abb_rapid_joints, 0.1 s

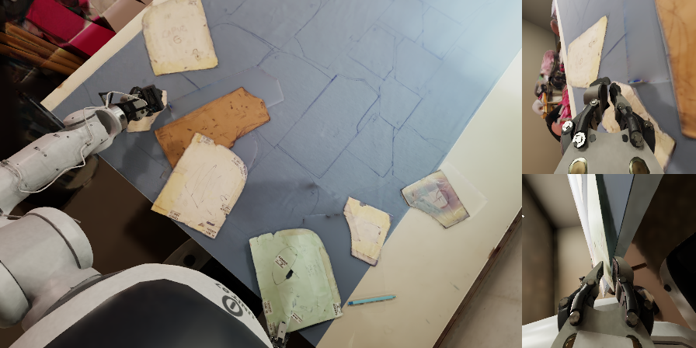R joints -158 -75 81 -111 -7 -34 -4, 90 -157 15, 88 29 -38, -36 -11 -93, 15. L joints 124 -40 -105 -91 86 -3 4, 356 560 49, 86 8 -50, -33 -67 -66, 0. Camera 216 22 882, 18 15 -97, 64 -77 0
T_ROB_R: MoveAbsJ [-157.8,-75.2,81.1,-110.6,-7.1,-33.9,-4.4], vmax, fine, tool0;
T_ROB_R: g_MoveTo 15.2;
T_ROB_L: MoveAbsJ [124.1,-40.2,-104.7,-90.7,85.7,-3.3,4.2], vmax, fine, tool0;
T_ROB_L: g_MoveTo 0.0;

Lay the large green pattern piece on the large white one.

T_ROB_R: MoveAbsJ [-161.7,-74.6,81.6,-116.4,-7.8,-34.1,-4.8], vmax, fine, tool0;
T_ROB_R: g_MoveTo 0.0;
